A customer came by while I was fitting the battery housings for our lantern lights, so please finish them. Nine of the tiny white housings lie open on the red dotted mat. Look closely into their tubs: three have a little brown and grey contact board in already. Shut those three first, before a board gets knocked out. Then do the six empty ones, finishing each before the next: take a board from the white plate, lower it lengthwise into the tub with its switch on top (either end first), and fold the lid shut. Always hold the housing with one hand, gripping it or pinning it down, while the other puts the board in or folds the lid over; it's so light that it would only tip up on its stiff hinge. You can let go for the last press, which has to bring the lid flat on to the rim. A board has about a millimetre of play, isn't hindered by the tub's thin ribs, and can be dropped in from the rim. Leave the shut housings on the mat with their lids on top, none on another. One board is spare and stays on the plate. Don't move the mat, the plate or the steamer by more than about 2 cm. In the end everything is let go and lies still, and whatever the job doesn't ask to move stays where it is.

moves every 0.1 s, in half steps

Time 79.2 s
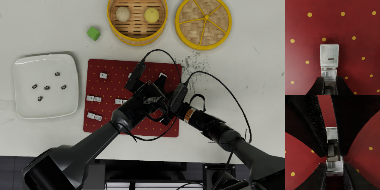C587 R516671255431558544554500584014 L512666256511599507552488585010

L501514502
L501514502499500503492
L501516502
L501514502
L501510502
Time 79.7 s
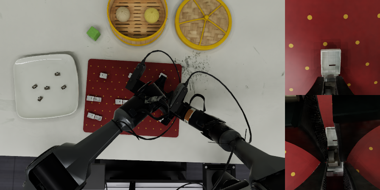C587 R516671255431558544554500584014 L512669256509599507552489585010

L503506501
L503504501
hold
hold
hold
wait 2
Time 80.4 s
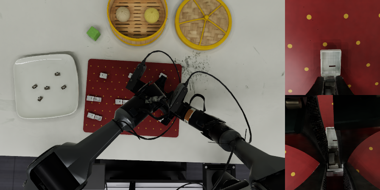C587 R516671255431558544554500584014 L512670256509599507552489585010

hold
hold
L500498500500500500514
L500500500500500500508
hold
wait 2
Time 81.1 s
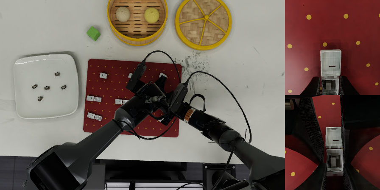C587 R516671255431558544554500584014 L512670256509599507552489585018

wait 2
L500498500
hold
L502484503502500496500
L503470505504500495500
L502468506502502492500
L498466508500502490500
L483478514488502482483
L469488519477502474483
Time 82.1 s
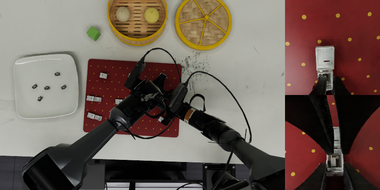C587 R516671255431558544554500584014 L512666258515599505553488584003

L459498521470504470500
L460500520469504468500
L476496511477504477500
L480498506478504479500
L480504499478504481500
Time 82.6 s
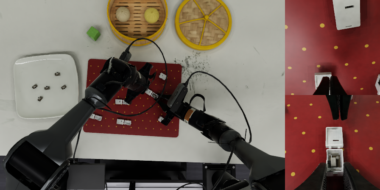C587 R516671255431558544554500584014 L505666263531594489552493585000

L483506500479504483500
L487510499481504486500
R500498500 L494514495483502490500
L499508496490502492500
R500492500 L504506495493502493500
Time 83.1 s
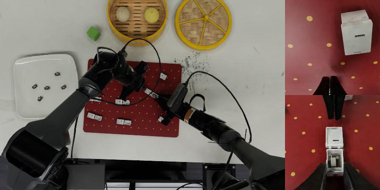C587 R516671255431558544554501584015 L503669263537591480553497585000

R500486500 L505506497493500493500
R500486500 L507506495492500496500
R500484500 L504504495492500496500
R500486500 L505502497495500496500
R500488500 L503498498
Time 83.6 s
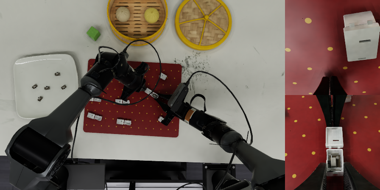C587 R516670255431558544555502584015 L503671262538590477553499584000

R500490500 L503496498
R500492500 L502496499
R501492502 L502496499
R500494500 L502496499
R498496501 L502496499
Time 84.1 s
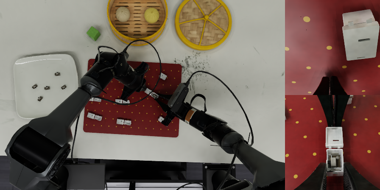C587 R516669255431558544554501584015 L504671262539589477553498585000

hold
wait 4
L503500498
L507500495
L516500491
L521502488500502500500
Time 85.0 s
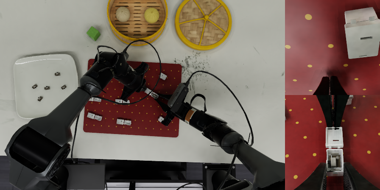C587 R516669255431558544554500584015 L504671262539589476554499584000

L519500489
L516498491
L511490495
L509484496502500499500
R500500500 L510478493503500498500
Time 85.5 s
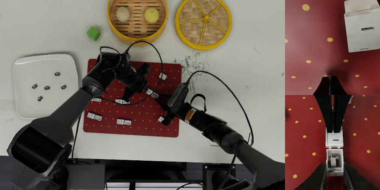C587 R517669255432558544554500584015 L505671261539589476554499584000

R500500500 L510474493506500498500
R500506500 L513472491508500504500
R500510500 L518476488510500508500
R500514500 L521482485514500517500
R500514500 L523486484519500524500
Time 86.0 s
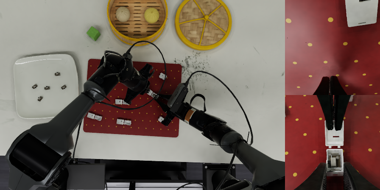C587 R516670254431558543553500585015 L507667260534592480554498584000

R500512500 L527486486525500529500
R502512499 L525486490529498531500
R503512498 L524488496529496528500
R503510498 L524490496527496525500
R503510498 L524494493524496520500
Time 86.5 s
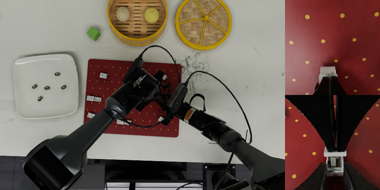C587 R516670255431558544553500585015 L513666257516599495554495584000

R503508498 L522502493521498517500
R502506496 L515504494517498515500
R502504496 L513500498519498514500
L508496502516498509500
L504496502512500507500
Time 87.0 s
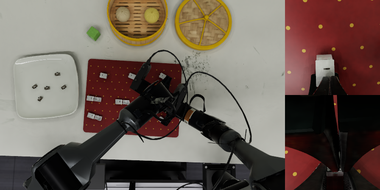C587 R516671254431558543553500585015 L516666255508600505553491584000

L502496503508500504500
L501496504505500504500
R502500499499500498516 L501500504
R502498499500500500516 L501504502
R510488493499500498511 L500514500
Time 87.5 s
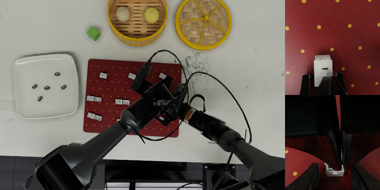C587 R516671254431558543553500585029 L516666256507600507553491584000

R518480490 L500518500499500503500
R517478493 L500518500
R517480493 L500518500
R515482494 L501512502
R517482493 L501510502
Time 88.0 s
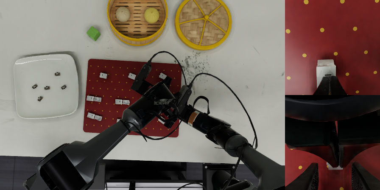C587 R519668252431558543553501585030 L515668255505600506553493584000

R515482494 L501510502
R514484495 L501512502
R514484495 L501512502
R514486495 L500510500
R511488498 L500508500
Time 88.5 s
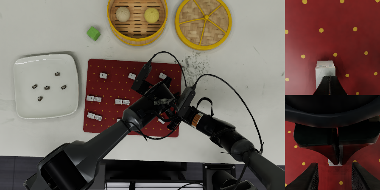C587 R520665251431558543553501585030 L516669255505600506553492584000

R507492500 L500508500
R506496501 L500506500
R507496503 L500506500
R507496503 L500506500
R507496503 L500506500
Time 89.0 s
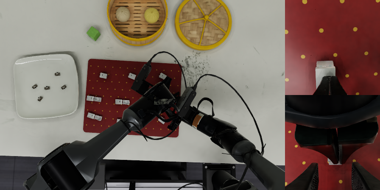C587 R521665251431558543553501585030 L516669255505600506553492584000

R504496502 L500506500
L500504500
L500504500
L500504500
L500504500
L501492502
L502482503501500497500
L506462505505500494500
L508442509508500490500
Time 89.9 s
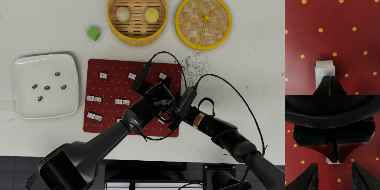C587 R521665251431558543553500585030 L516668256506600507553491584000

L500444510508498490500
L490454510504498492500
R497500499 L459468514502492496521
R496498501501498502500 L433476519499488498521
R493498500 L419476524499484498514
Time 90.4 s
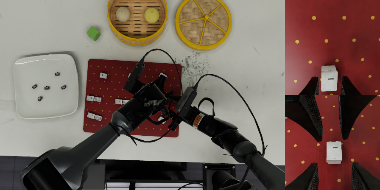C587 R521665251431558543553500585030 L509664257507599509549489586020

R473494499501488502500 L416474526499482498500
R453490498501480504500 L417472523499484498500
R437488497501474504500 L417474523498484497500
R449496493499478503500 L439476517498488497500
R444502492498476504500 L439476517498488497500
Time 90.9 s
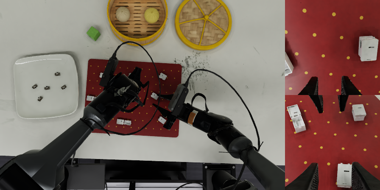C587 R514662252426557536544499590030 L492662262505600508540491591020

R437506493498472504500 L432476518498486497500
R425506493499468506500 L422476517498484497500
R440504490499474506500 L439478517499486496500
R443510491499474506500 L439480517499488496500
R438514491497472507500 L434480516498486497500
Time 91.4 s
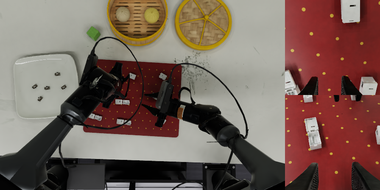C587 R503663252420555524528499596030 L478661265504600507531493595020

R431518491497468507500 L424480516498484497500
R444514490499476506500 L440482515499488498500
R455514487499480506500 L439484513499488498500
R460514488498482504500 L433486515499486498500
R459516489499482506500 L419486517496484498500
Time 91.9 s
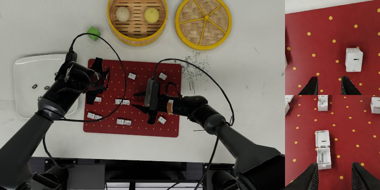C587 R494665252416553512514499599030 L464661268502600505521495598020

R467512491498486504500 L438486516498488497500
R476510490498490504500 L439488513498488497500
R484506491497494502500 L434490514499488498500
R486506490497494502500 L423492514499484498500
R489506491497494502500 L439490513499488498500
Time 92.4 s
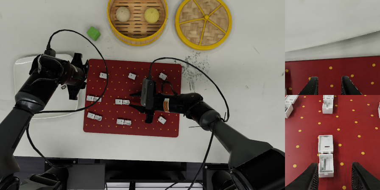C587 R492666252415553509510499599030 L449662271501600503511497599020

R489506491 L439490513499488498500
R490504490 L433492515499486498500
R492504491 L420494518496484498500
R493502493 L438494516498488497500
R495502496 L444494514498490497500
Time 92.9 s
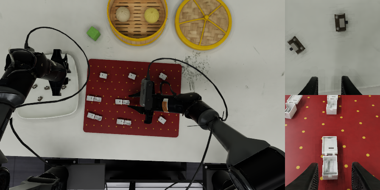C587 R491667251415552507508501600030 L435663274500600503502497600020

R498500497 L450494512499490498500
L451494514497490499500
L455492512497490499500
L462492509496492498500
L468490507499494498500
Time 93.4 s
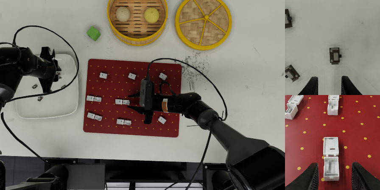C587 R491667251415552506508501600030 L426664276500600501496499600020

L476490507
L480490506499496498500
L481490508
L480490506499496498500
L480488506
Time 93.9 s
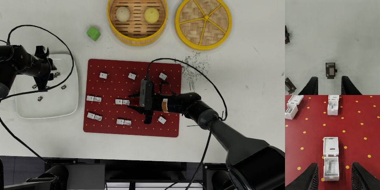C587 R491667251415552506508501600030 L422664277500600501494499600020

L485488503
L492488503
L497488502
L497488502
L497488502
L497488502
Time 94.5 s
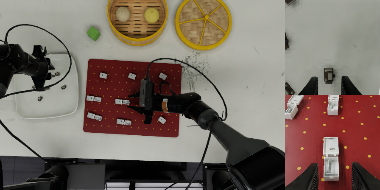C587 R491667251415552506508501600030 L421664278500600501493499600020

L498490501
L500492500
L503496501
L503496501
hold
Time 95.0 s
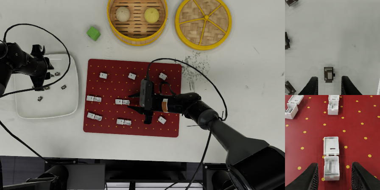C587 R491667251415552506508501600030 L420663278500600500493500600020

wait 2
R497506499 L502508499
R494510499 L503518498
R493520497 L504532499
R493528497 L505546497
R494526499 L503544498
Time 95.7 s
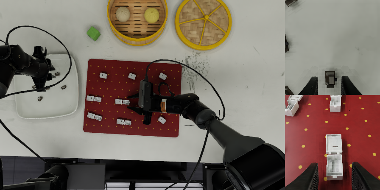C587 R490669250415552506508501600030 L420667277500600500493500600020

R496518501 L503540498
R498510501 L503526501
R498506501 L503518501
R498504501 L503514498
R498504501 L503512498
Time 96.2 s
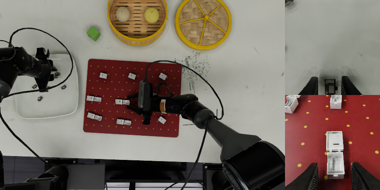C587 R489671250415552506508501600030 L420670277500600500493500600020

R498504501 L503512498
R499504503 L503510498
R501502502500500500478 L503510498
R500500500500498500478 L503506498
R501500502500500500489
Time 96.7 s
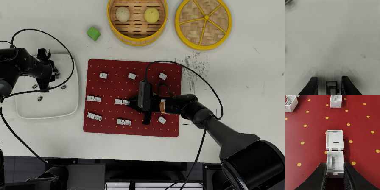C587 R489671250415552506508501600014 L421671277500600500493500600020

R501500502500500500494
R501500502502500499494
R498500501502500499494
R500498500
hold
R500496500500510500490
R499494498500520500490
R499496496500534500490 L500500500500498500480
R501496497502544499490 L500500500500498500480
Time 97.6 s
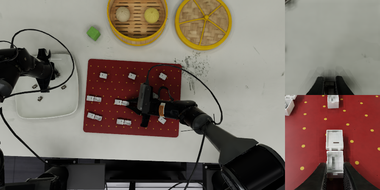C587 R489671249416552515519502598014 L421671277500600500493500600010

R502498499502542499490 L500492500500500500492
R504502502502538499490 L500482500500500500492
R505502504502526499490 L520464491498506501492
R505500504502514499490 L542446483500510500492
R506500501501506497490 L539450486501510502492
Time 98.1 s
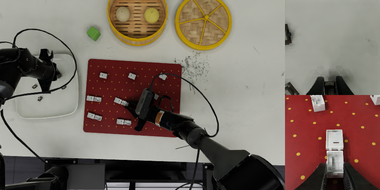C587 R488671248420551531537501593014 L425667275501600499496501600010

R504500499 L548458482501512502492
R507500500 L560468474498514501492
R507500500 L571470466498518501492
R504500499 L575476461498518501492
L575482461498518501492
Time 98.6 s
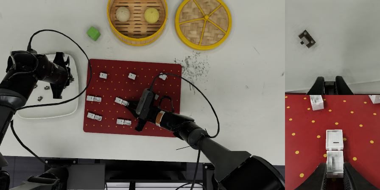C587 R489671248421552532538501593014 L439662270501600500507500600010

L578488461498518504492
L551490472498514504492
L551492472499514503492
L555492470499516503492
L567490464499518503492
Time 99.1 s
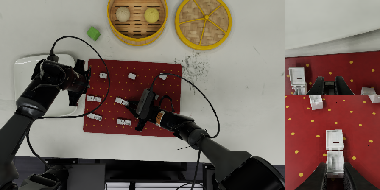C587 R489671249421552532538501593014 L453662264501600498518502598010

L548490474499514503492
L548490474499514503492
L555490470498516504492
L568488465498518504492
L550488478501514504492
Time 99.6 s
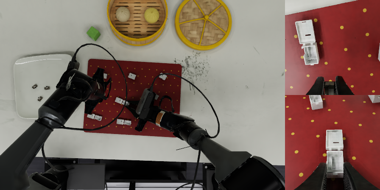C587 R489671249421552532538501593014 L467661257500600497529503596010

L551492479502512503492
L556496479501512502492
L561496475499514503492
L540496484499510503492
L534498486501506502492
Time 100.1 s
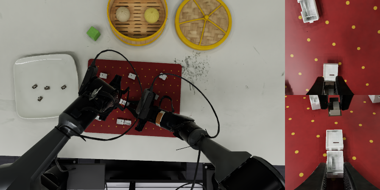C587 R489671249421552532538501593014 L478661253500600497536503593010

L531500488
L532502490503504501492
L530502494
L520500498
L516502501
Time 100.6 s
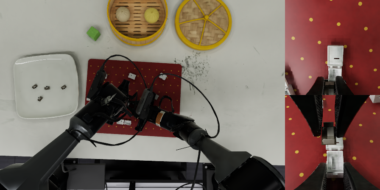C587 R489671248421552532538501593014 L483662249499600496538504593010

L511506505
L509508506
L506510508
L503512508
L500510507
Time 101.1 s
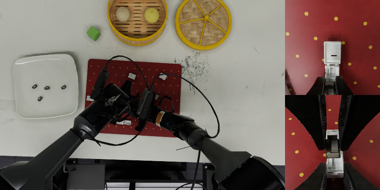C587 R489671248421552532538501593014 L485664249500600497538503593010

L498508504
L495506503
L495504503
L495502503
L496502505
L496502505
L495502503
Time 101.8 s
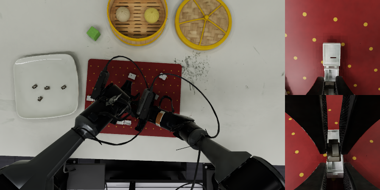C587 R489671248421552532538501593015 L485665249500600497538503593010

L497500502
hold
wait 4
L501500502
L501500502502500499492
L501502502
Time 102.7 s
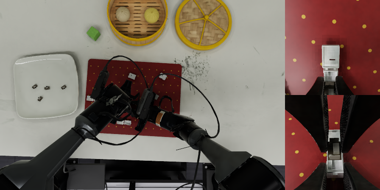C587 R489671248421552532538501593015 L485665250499600498538502592009

L501506502
L500510500498500501492
L503514501
L501518502
L501514502
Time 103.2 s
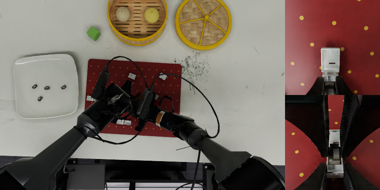C587 R489671248421552532538501593015 L485668250499600498538503592009

L503512501
L501512502499500503492
L500512500
L502512499
L503506501
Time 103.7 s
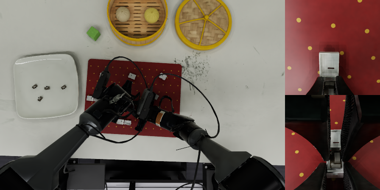C587 R489671248421552532538501593015 L485669250498600498538503592009

L503504501
L503504498
L503504498
L502504499
L502504499
L502504499
L502504499
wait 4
L502498499
L502494499
L502484499501500497492
L502470499
L503466501504500495492
